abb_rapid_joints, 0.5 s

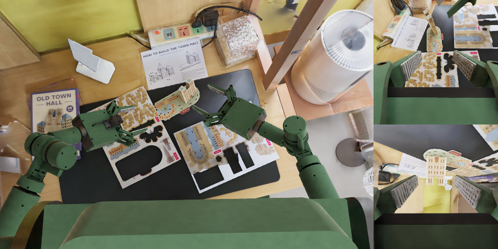R joints 101 -113 94 55 51 -37 -96, 446 -46 84, 57 70 -43, -79 61 -4, 78. L joints -68 -93 117 -110 -14 56 49, 369 153 108, 37 -57 -73, -89 -45 -10, 69. Camera 69 10 1160, 26 -1 -97, -2 -100 0
T_ROB_R: MoveAbsJ [101.2,-113.5,94.3,55.3,51.4,-36.7,-96.5], vmax, fine, tool0;
T_ROB_R: g_MoveTo 77.8;
T_ROB_L: MoveAbsJ [-68.2,-93.0,117.2,-110.2,-13.6,56.5,48.6], vmax, fine, tool0;
T_ROB_L: g_MoveTo 69.4;

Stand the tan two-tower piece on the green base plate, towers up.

T_ROB_R: MoveAbsJ [98.7,-112.4,91.4,59.6,50.4,-37.2,-92.8], vmax, fine, tool0;
T_ROB_R: g_MoveTo 80.3;
T_ROB_L: g_MoveTo 71.3;
